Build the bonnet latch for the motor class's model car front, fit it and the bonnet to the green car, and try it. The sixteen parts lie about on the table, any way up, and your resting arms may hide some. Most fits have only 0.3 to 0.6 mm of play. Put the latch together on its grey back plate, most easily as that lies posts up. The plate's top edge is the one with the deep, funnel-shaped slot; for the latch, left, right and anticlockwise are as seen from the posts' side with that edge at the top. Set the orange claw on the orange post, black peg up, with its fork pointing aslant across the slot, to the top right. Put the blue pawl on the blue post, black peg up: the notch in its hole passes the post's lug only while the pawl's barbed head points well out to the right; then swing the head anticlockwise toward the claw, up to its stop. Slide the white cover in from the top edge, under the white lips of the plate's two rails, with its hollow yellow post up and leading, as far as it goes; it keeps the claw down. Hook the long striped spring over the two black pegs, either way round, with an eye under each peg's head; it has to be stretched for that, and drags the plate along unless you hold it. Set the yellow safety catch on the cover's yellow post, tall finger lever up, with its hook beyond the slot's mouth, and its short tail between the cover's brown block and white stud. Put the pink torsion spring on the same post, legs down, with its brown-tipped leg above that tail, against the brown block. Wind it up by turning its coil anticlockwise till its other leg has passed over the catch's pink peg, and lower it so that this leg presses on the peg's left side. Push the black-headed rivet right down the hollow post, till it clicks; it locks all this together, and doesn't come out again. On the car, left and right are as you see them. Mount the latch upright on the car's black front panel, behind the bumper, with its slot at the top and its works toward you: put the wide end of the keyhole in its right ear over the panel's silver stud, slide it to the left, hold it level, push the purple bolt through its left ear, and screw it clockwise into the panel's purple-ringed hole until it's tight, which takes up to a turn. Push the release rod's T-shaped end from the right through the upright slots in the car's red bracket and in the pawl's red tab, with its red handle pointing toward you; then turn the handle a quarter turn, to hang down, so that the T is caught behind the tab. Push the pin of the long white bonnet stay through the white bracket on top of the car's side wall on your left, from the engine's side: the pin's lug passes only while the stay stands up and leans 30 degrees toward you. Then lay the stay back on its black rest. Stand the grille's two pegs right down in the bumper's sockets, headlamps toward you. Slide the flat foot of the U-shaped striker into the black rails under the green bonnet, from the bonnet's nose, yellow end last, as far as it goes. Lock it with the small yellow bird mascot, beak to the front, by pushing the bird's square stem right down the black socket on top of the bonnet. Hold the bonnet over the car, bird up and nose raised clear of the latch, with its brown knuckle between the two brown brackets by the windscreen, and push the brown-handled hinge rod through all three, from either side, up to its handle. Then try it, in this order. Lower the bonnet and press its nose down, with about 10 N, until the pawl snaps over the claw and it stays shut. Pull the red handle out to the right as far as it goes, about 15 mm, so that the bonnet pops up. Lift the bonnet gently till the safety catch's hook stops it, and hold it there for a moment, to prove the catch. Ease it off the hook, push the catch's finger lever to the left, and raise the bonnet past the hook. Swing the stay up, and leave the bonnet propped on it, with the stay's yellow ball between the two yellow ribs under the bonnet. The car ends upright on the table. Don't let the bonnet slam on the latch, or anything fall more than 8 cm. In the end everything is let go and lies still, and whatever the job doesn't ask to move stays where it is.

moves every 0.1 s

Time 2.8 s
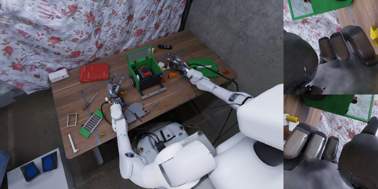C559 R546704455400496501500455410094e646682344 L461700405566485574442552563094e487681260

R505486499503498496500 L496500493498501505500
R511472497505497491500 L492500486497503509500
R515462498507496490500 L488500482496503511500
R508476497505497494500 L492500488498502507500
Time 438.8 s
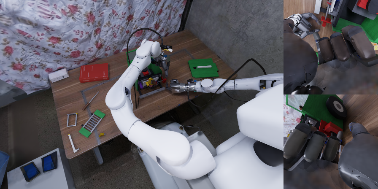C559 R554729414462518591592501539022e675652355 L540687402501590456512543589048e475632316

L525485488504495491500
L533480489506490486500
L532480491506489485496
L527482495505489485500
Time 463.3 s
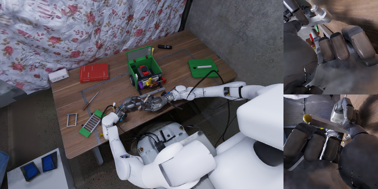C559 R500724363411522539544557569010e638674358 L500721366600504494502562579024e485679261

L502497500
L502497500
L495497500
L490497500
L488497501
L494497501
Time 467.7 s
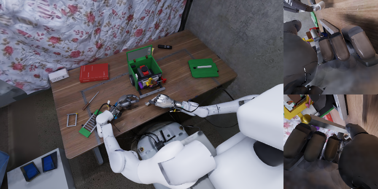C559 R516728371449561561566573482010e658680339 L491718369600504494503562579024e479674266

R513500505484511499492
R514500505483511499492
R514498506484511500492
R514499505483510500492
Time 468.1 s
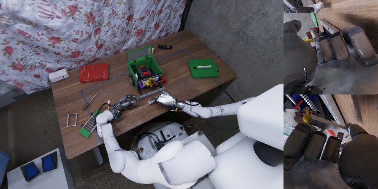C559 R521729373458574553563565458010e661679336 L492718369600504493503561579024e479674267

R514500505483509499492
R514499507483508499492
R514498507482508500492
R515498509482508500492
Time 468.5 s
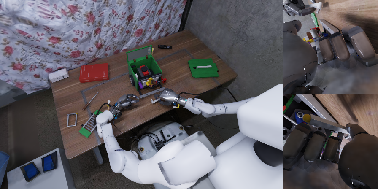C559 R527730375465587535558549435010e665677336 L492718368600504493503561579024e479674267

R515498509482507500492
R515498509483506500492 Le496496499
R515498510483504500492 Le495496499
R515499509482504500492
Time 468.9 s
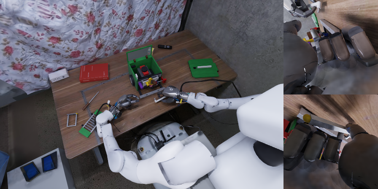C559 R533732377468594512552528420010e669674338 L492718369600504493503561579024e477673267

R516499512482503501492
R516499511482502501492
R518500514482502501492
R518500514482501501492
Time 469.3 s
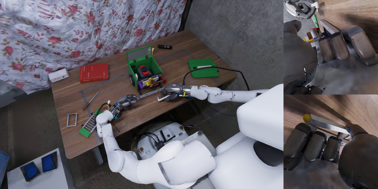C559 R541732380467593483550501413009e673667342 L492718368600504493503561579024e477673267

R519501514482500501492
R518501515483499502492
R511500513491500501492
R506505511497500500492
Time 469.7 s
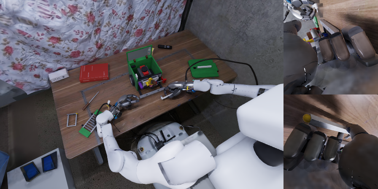C559 R546733384466587465551486415009e675663344 L492718368600504493503561579024e477673267

R503508503497499501492
R503510502496500501492
R502509501497500500492
R501507501497500500492
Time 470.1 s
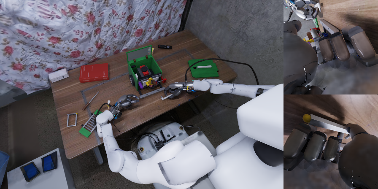C559 R548737385466585461551482416009e674664345 L492718368600504493503561579024e477673267

R500505501
R499505501
R499506500
R499505499
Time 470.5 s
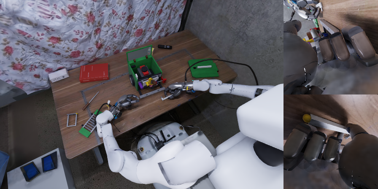C559 R548739385466585460551481416009e673665345 L492718368600504493503561579024e477673267

R499502500
R500502499
R500502499
R500502499
R500502499
R500502499
R500502499
R500502499
R500502499
R500502499
R500502499
R500502499
R500502499
R500502499500500500519
R501502499500500500519
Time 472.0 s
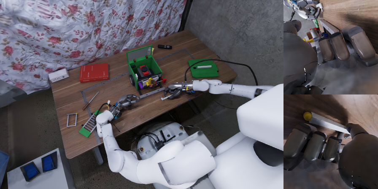C559 R547739385465585460552482416016e673665345 L492718368600504493503561579024e477673267

R501502499499500500512
R502503499
R502503499
R502503499
R502503499
R502503499
R502503499
R502503499
R502503499
R502503499
R502503499
R502503499
R502503499
R502503499
R502503499
R502503499
R502503499
R502503499
R505496503
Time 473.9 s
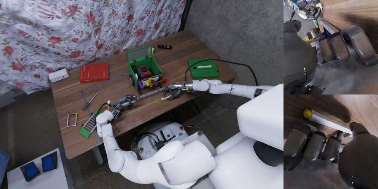C559 R547739385465584459552482416023e673665345 L492718368600504493503561579024e477673267

R508488507
R510483512499499500500
R509481515497499502500
R505488511
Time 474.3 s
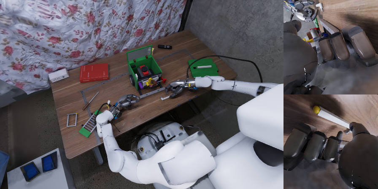C559 R551734388465583456552478418023e675662346 L492718368600504493503561579024e477673267

R502494508
R500496502
R500497501
R499497502
R499497501
R499497501
R499497501
R499497501
R499497501
R499497501
R499498501
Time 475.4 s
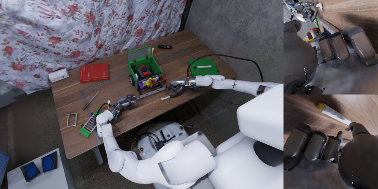C559 R551733389464583456552479417023e675661347 L492718368600504493503561579024e477673267

R500498500
hold
hold
hold
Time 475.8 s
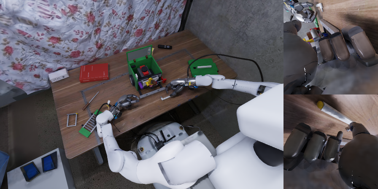C559 R551733389464583456553479418023e675661347 L492718368600504493503561579024e477673267

hold
R497506497
R494510494499500498500
R494512493
R494508495
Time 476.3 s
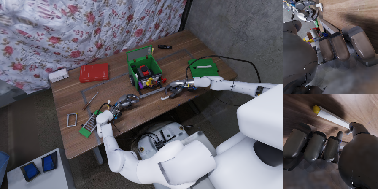C559 R550736387466583455552477418023e674663347 L492718368600504493503561579024e477673267

R496506497
R497506498
R497507499
R497507498
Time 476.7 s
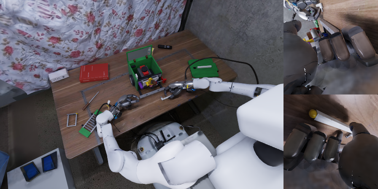C559 R548738386466583455552477418023e673665346 L492718368600504493503561579024e477673267

R497505498
R498504498
R500504498
R500504498499500499488
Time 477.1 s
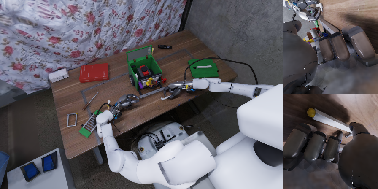C559 R548738386465583456552478418021e672665346 L492718368600504493503561579024e477673267

R500505498499500499488
R500505499499500499483
R501504499500500499487
R501504499500500499493
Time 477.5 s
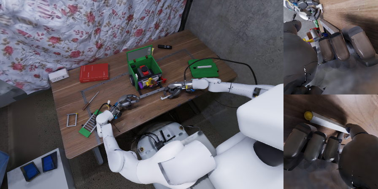C559 R547739386466583455552477418009e672665346 L492718368600504493503561579024e477673267

R502504499500500499493
R502504499499500499493
R502504499
R502504499
R501504499
R501504499
R502503499
R502503499
R502503499
R502504499
R502504499
R502503499
R502503499
R502503499
R502503499
R503489500501500499493 L499478509496500506500
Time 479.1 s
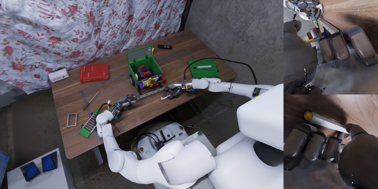C559 R548739386466583455552476418009e672664347 L492717369600505493502563578024e476672266

R504475501 L499456518492499511500
R509461512508497498493 L501448522492501515509
R515455522514494497493 L504455523491502517509
R512460524517493495493 L502460526491501517509
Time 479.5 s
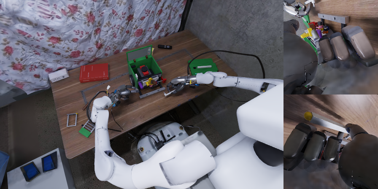C559 R554727390474589463555483418009e677656349 L491700378597524492487572568033e466661260

R505467519518493495493 L501462527491501517506
R498469515518493496493 L501468527490501517508
R497471515517493495493 L501469529491500517506
R494472514517492495493e498497505 L502472529491500516508
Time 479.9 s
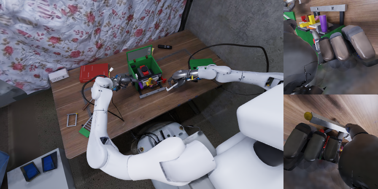C559 R555718397486598484562496422009e679649353 L490689389588545488469577556042e460650272

R493473513518492495493e497501504 L504474529491501516506
R490474511517493496493 L504478530490501516505
R490475510517493496493 L503481530490501517500
R489476509517492495493 L502487530490501517500
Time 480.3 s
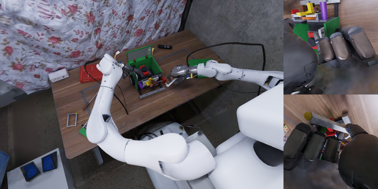C559 R554710402495600508570509429008e677649354 L490682400576562479451575545047e460638292

R488478508517492495493 L502490529490501517500
R486478508517492496493e490508506 L502502528490500516500
R486479506516492495493e489509506 L501511528490500517500
R485480505516492495494 L501511516493500510500
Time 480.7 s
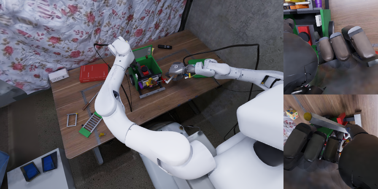C559 R551705405503596528577516438008e675650357 L490684410562573471436568536047e467627310

R483480505517492495494 L502503505497500503500
R483482503516491495494 Le499491501
R482483503516491495494 Le498491500
R482484504517492495494
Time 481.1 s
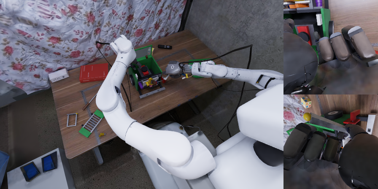C559 R546698409507584553585522453008e669653360 L491684411560574469435567534047e469624313

R481485502517492495494
R480486501516491494494
R479486501516491494494
R478487502517492495494
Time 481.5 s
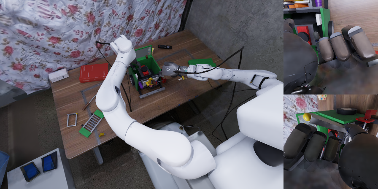C559 R540694411508568573592524468008e663656363 L490684411560574469434567534047e469623313

R478489501516492494494
R478491500516492494494
R477489501517492494494
R476492499516492494494 Le498494499
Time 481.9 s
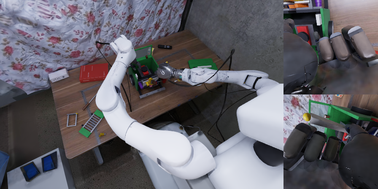C559 R532691412506548588596521482008e656659366 L490684411560574469434567534047e469623313

R474493499516492494494 Le498494499
R473494499516492494494
R472495497516491493494
R470496496516491493494
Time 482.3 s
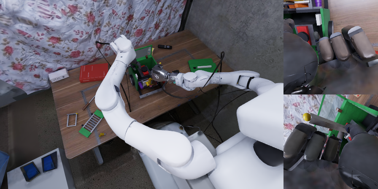C559 R524689412501529596599515495008e649661368 L490684411560574469434567534047e468622313

R468497496516492494494
R466502493514493494494
R468506491511494495494
R472505491508495496494
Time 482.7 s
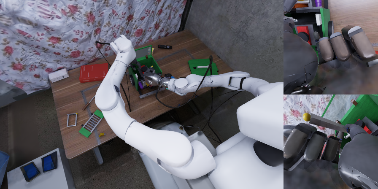C559 R511690410493507599600506507008e637664369 L490684411560574469434567534047e468622313

R480503494506496497494
R483503495504497499494
R486504496
R488503495501499500494
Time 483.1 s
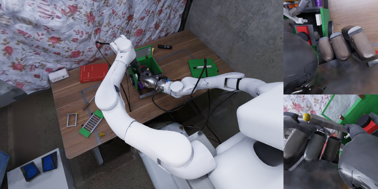C559 R505693409491503600600503509008e632665368 L490684411560574469434567534047e468622313

R490501496
R491500497502499500494
R491500498
R491500497
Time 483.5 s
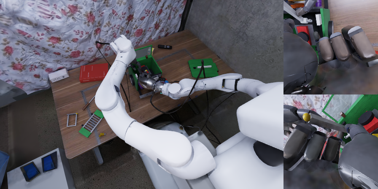C559 R502694408490501600599503510008e630666368 L490684411560574469434567534047e468622313

R491500497501499500494
R494498498
R496498499
R497496500
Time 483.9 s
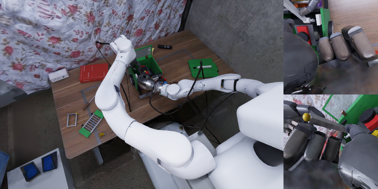C559 R501695407490501599599502510008e628667367 L490684411560574469434567534047e468622313

R497496500
R497496500
R497496500
R497496500
R497496499
R498497499
R499498500
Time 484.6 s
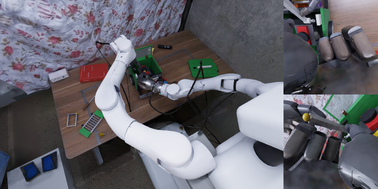C559 R501694407490501599599502510008e628667367 L490684411560574469434567534047e468622313

hold
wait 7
R499499498499497501494
R499498497499493502494
R501498500500496502494
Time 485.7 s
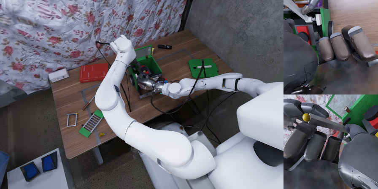C559 R500693406484501599599504516008e630666368 L490684411560574469434567534047e468622313

R502500502
hold
R501502499
R501502500
R501502500
R501502500
R501502500
R501502500
R501502500
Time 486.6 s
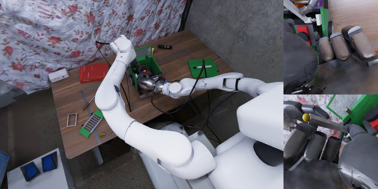C559 R500693406484501599599505516008e631666368 L490684411560574469434567534047e468622313

hold
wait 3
R501501500
R502502500
R501502500
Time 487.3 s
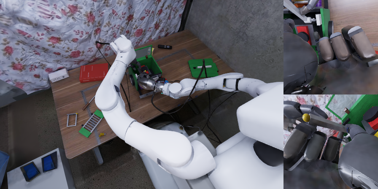C559 R500694406484501599599505516008e631666368 L490684411560574469434567534047e468622313

hold
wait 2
R498500498
R496500498
R496500498
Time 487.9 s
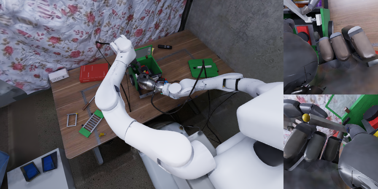C559 R500694406484501599599505516008e631666368 L490684411560574469434567534047e468622313

R497499498
R498499499
R497500500
R498500500
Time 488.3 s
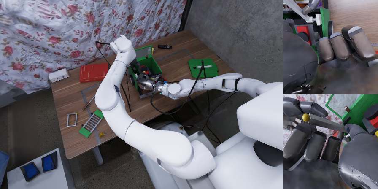C559 R499694406484501599599505516008e630666368 L490684411560574469434567534047e468622313

R497498499
R497498499
R497498499
R496499498
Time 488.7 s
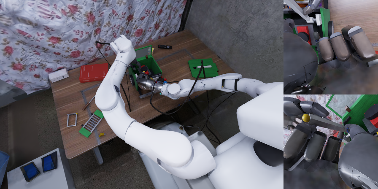C559 R499694406484501599599505516008e629666368 L490684411560574469434567534047e468622313

R495499497
R495499498
R496499498
R497500498
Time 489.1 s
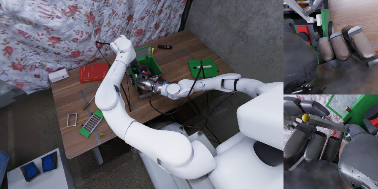C559 R498694406485500599599505515008e629666368 L490684411560574469434567534047e468622313

R497500498
R497500498
R497500498
R497500498
R497500498
R497500498
R497500498
R497500498
R497500498
R497500498
R500500499
R502500501
R505500502500500500494
R504500502
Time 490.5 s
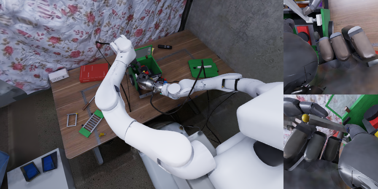C559 R499694406484501599599505516008e630666368 L490684411560574469434567534047e468622313

hold
hold
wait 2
R500498500500499501494
R500497500500497502494
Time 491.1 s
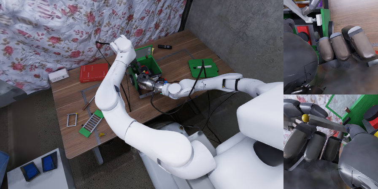C559 R499694406483500599598506517008e631666368 L490684411560574469434567534047e468622313

R501498500500497502494
hold
hold
hold
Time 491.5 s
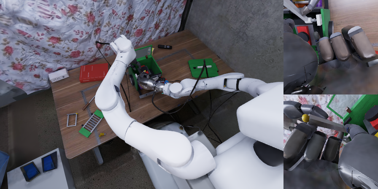C559 R500694406482500598598507518008e632666368 L490684411560574469434567534047e468622313

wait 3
R498500499
R497501498501500499494
R497501498
R497501499
R498499500
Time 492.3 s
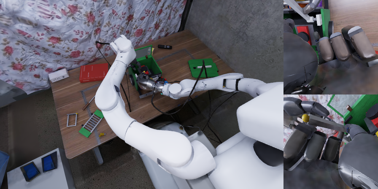C559 R499694405481500598598506519008e631666368 L490684411560574469434567534047e468622313

R498499500
R498500500
R497500500
R497500499
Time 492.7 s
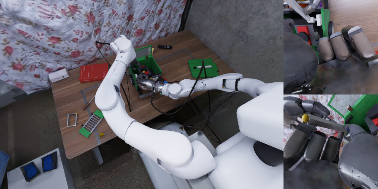C559 R498694405482499598598506518008e631666368 L490684411560574469434567534047e468622313

R498500499
R498500499
R497500499
R497500498
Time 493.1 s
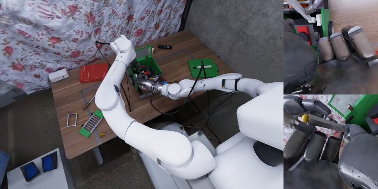C559 R497694405482499598598506518008e630666368 L490684411560574469434567534047e468622313

R497500499
R498500499
hold
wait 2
R497500499
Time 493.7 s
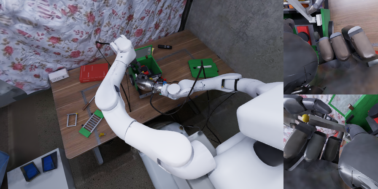C559 R497694405482499598598506518008e629666368 L490684411560574469434567534047e468622313

R495500498
R494500497
R494500497
R496500498
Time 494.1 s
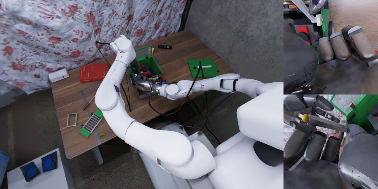C559 R495694404482499598598506518008e627667367 L490684411560574469434567534047e468622313

R498500499
R498500499
R498500499
R498500499
R498500499
R498500499
R498500499
R498500499
R498500499
R498500498
R498500498
R498500499
R498500499 L488496493
R498500498 L476492485
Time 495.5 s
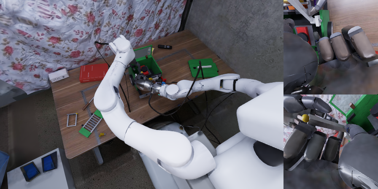C559 R495694404482499598598506518007e627667367 L488684409560574469434567534047e467621311

R498500498 L480493489
R498500499 L485493490
R498500499 L486492488
R498500499 L481492488
